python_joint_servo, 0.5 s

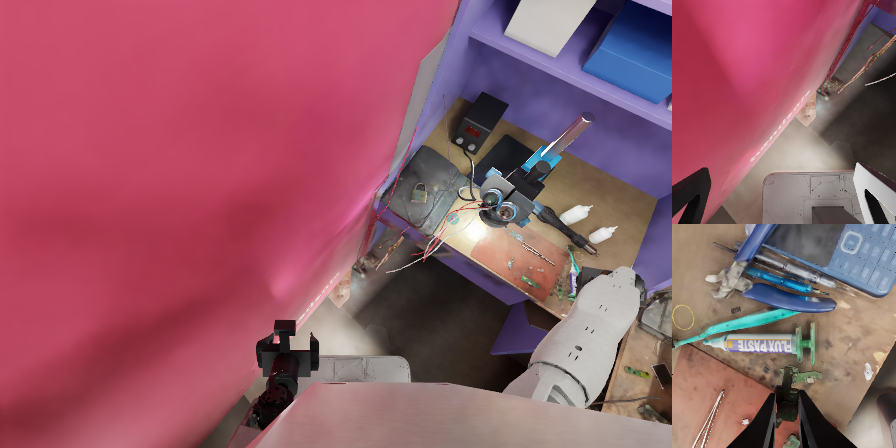R joints -4 3 -53 73 -57 -26 -48, 347 -622 81, 14 -33 -93, -95 22 -22, 14. L joints -49 9 -12 -113 9 22 -16, 214 162 161, 65 0 -76, 0 -100 0, 89. Torso joints -30. Base. Camera 162 60 992, 38 0 -92, 1 -100 0
right.servo_j([-0.076, 0.050, -0.922, 1.278, -0.996, -0.456, -0.846])
right.gripper.move(0.014)
left.servo_j([-0.863, 0.155, -0.214, -1.978, 0.158, 0.376, -0.272])
left.gripper.move(0.089)
torso.move(-0.030)
base.move(0.000, 0.000, 0.000)

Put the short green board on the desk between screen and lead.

right.servo_j([-0.016, 0.036, -0.973, 1.300, -1.026, -0.489, -0.797])
right.gripper.move(0.010)
